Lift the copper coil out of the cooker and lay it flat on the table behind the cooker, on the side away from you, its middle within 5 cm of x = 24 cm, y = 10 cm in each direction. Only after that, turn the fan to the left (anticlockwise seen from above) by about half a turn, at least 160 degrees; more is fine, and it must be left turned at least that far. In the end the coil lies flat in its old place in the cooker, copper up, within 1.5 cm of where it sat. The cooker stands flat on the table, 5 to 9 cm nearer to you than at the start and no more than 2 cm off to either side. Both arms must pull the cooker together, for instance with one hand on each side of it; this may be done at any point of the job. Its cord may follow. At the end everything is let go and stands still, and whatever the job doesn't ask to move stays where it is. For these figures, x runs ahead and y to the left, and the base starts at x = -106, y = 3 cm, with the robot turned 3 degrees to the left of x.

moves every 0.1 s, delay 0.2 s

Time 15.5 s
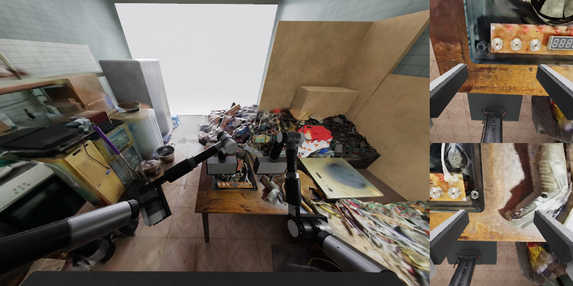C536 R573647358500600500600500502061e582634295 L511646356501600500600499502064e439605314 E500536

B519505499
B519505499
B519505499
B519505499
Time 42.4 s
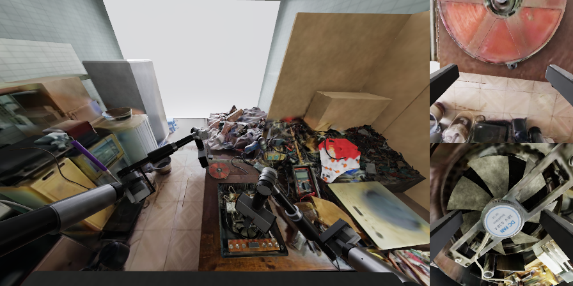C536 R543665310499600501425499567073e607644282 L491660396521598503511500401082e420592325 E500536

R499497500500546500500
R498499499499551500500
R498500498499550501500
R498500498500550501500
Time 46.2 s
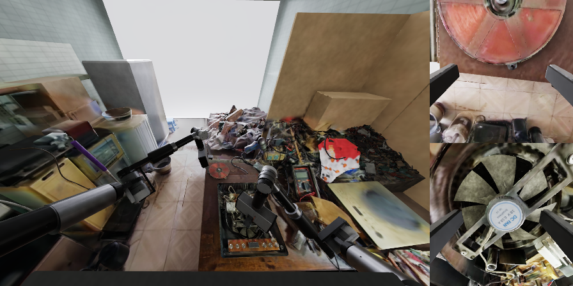C536 R544658310501600500426501567073e605641287 L491660396521598503511500401082e420592325 E500536

R494477526500508502500
R494488539499512503500
R493497548499514504500
R493499556498517504500
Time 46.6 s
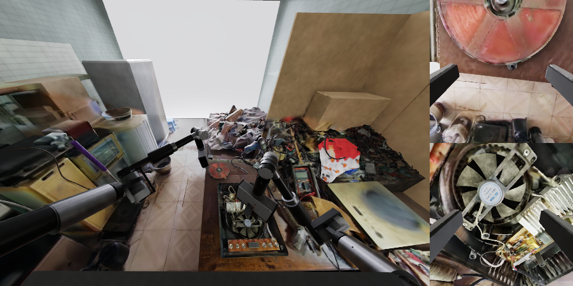C536 R541650320498600500433499575073e601636294 L491660396521598503511500401082e420592325 E500536

R492499562498519504500
R491498563499519504500
R491499563498519505500
R491499563498520505500
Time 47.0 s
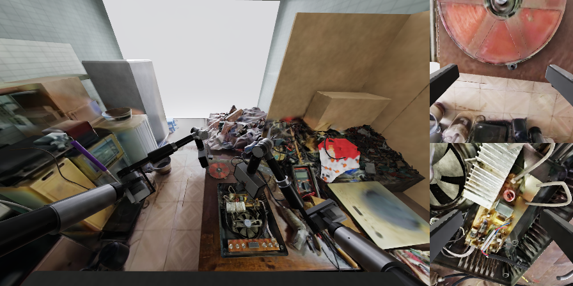C536 R538650346491600499457497590073e597629302 L491660396521598503511500401082e420592325 E500536

R491498563498520504500
R491499562498519504500
R492499561498518504500e474469519
R493502552498516504500e475473515
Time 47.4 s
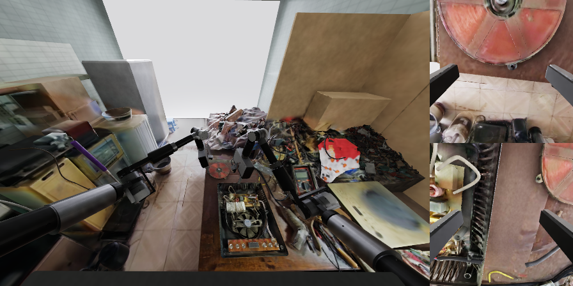C536 R534650378484599501490497599073e589618311 L491660396521598503511500401082e420592325 E500536

R492506543498515504500
R494515530499508502500
R497521520
R499518512
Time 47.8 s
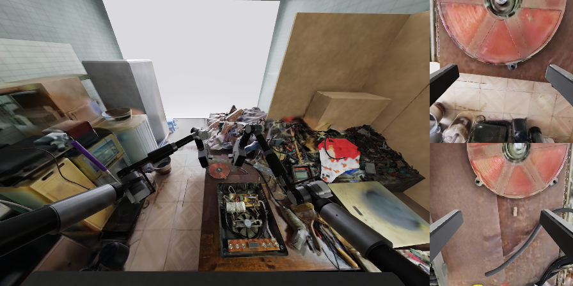C536 R532654394480598503507499600073e583610316 L491660396521598503511500401082e420592325 E500536

R499514506
R499507502
hold
Re495499499
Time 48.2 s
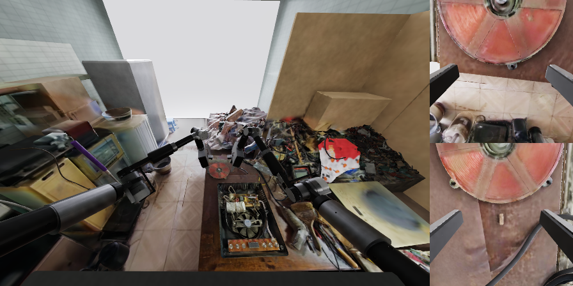C536 R531661397480598502507500600073e581607317 L491660396521598503511500401082e420592325 E500536

Re495499499
hold
hold
hold
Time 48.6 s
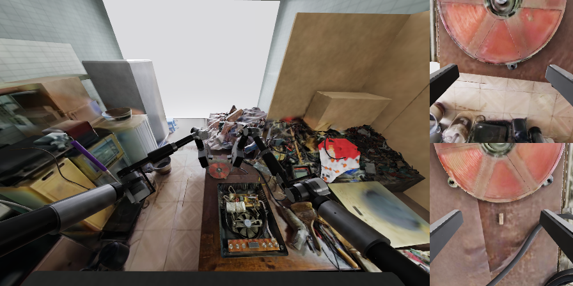C536 R531660398480598502507499600073e581607317 L491660396521598503511500401082e420592325 E500536

hold
hold
hold
R500505500 L500505499
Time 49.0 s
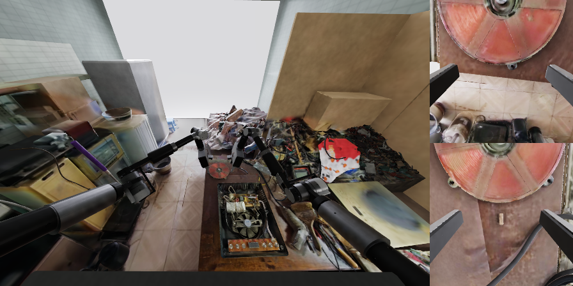C536 R532660398480598502507499600073e581608316 L491660396521598503511500401082e420593325 E500536

R499511500 L500510499
R499515499 L499515500
R499517499 L498517500
R499514499 L499514499
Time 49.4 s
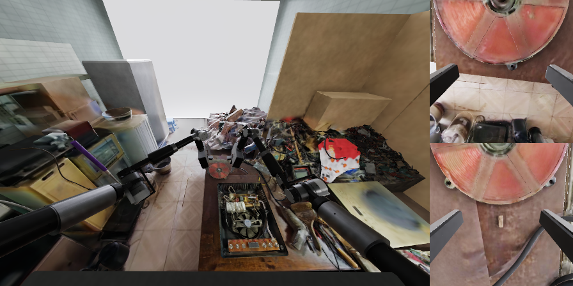C536 R531664398479598503507499600073e580609316 L490663397521598503512500401082e420594324 E500536

R500511499 L499511499
R500510500 L500509499
R500509500 L500509500
R500504500 L500505500
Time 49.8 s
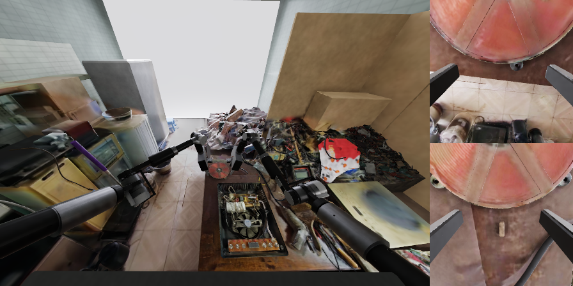C536 R531669398479598502507499600073e580610315 L489669397521598503512500401082e420595324 E500536

Re495499499
Re495499499
hold
hold
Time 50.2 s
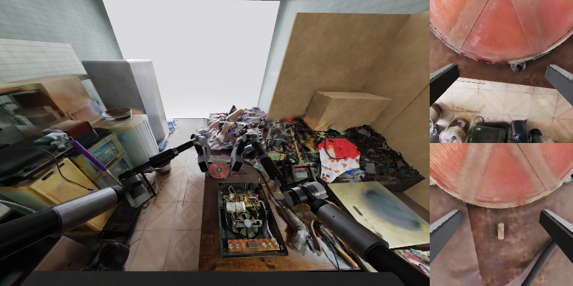C536 R531671398480598503507499600073e579610314 L489670397521598502512500401082e421596323 E500536

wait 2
R501501500
R500502500 L500501500
R500502499 L500503500
R500502500 L500502500
hold
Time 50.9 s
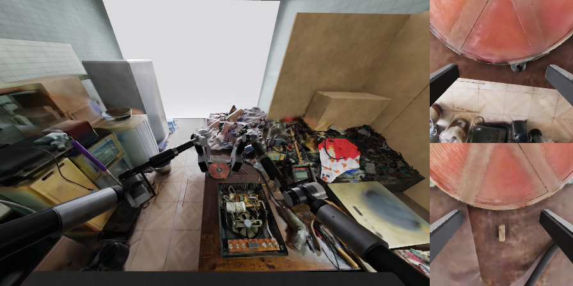C536 R531671397480598502507499600073e579611314 L489671397521598502512500401082e421596323 E500536

R500501500 L500501500
R500502500 L500502500
R500500500 L500500500
R500500500 L500500500
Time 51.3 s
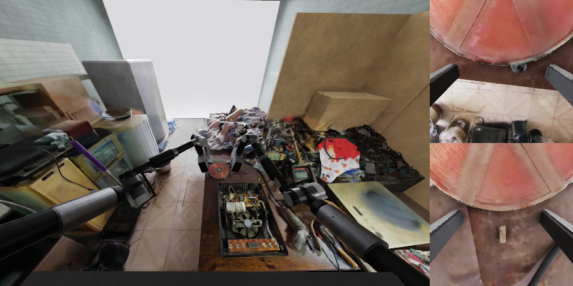C536 R531672397480598502507499600073e579611314 L489671397521598503512500401082e421596323 E500536

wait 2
R497500500 L503500500
R494499500 L506499501
R493499501 L507498501
R492499501 L508498501
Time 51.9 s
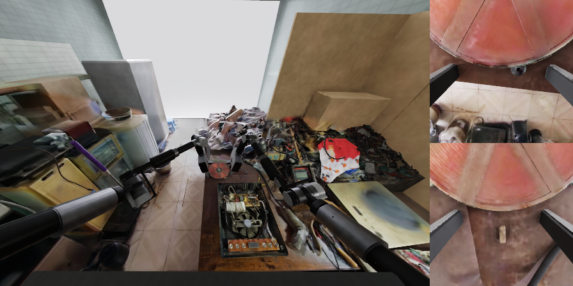C536 R530672398480598503506499600073e578610314 L490671397521598502512500401082e422596323 E500536

R492499500 L508499501
R492498500 L508499500
R495493500 L505493500
R497489500 L503488500
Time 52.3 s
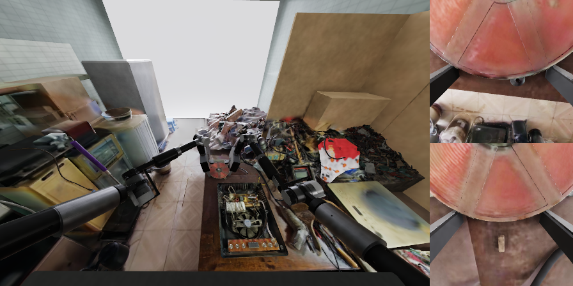C536 R528672398481598502507499600073e577609315 L492671397519598502512500401082e425593323 E500536

R497483500 L504483500
R497478501 L503478500
R498480501 L502480500
R498484500 L502484501
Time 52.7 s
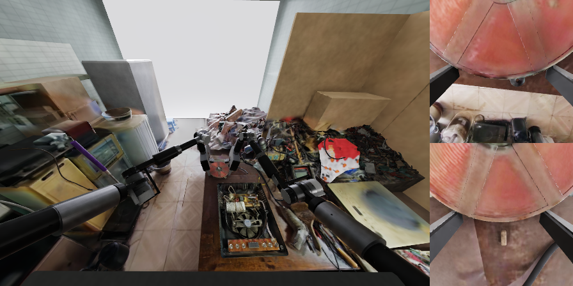C536 R528666398482598501507500600073e576607316 L492665397519598502512500401082e425591324 E500536

R498491500e494496500 L503491500
R498497500e494497499 L503497500
R496498499 L502499500
R497499500 L502499499
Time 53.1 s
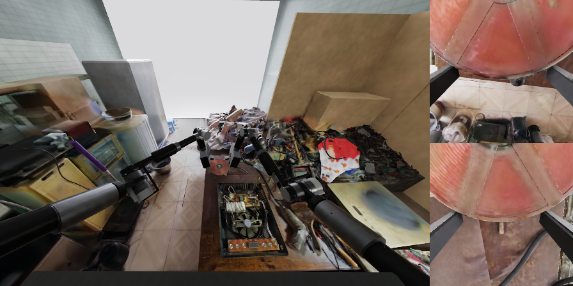C536 R528662398482598502507499600073e575606316 L492662397519598502512500401082e424590325 E500536

R498499500 L503499499
R498499500 L503499500
R498499500 L503499500
R498499500 L503499499
